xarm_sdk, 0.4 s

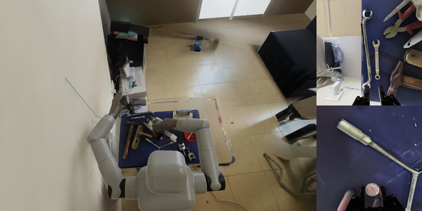R 402 -4 13, -2 -2 -100, -79 61 0, 28. L 604 207 126, 15 -16 -97, -99 -7 -14, 18. Camera -83 26 1348, 51 -2 -86, -6 -100 -2
right.set_servo_cartesian([401.9, -4.2, 12.7, 180.0, -1.8, -127.8])
right.set_gripper_position(342)
left.set_servo_cartesian([603.8, 207.2, 126.3, -171.5, -9.9, -87.6])
left.set_gripper_position(214)

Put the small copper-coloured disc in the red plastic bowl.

right.set_servo_cartesian([400.4, -9.8, 36.7, 179.9, -2.0, -128.7])
right.set_gripper_position(0)
left.set_servo_cartesian([603.7, 207.4, 126.3, -171.6, -9.8, -87.7])
left.set_gripper_position(209)
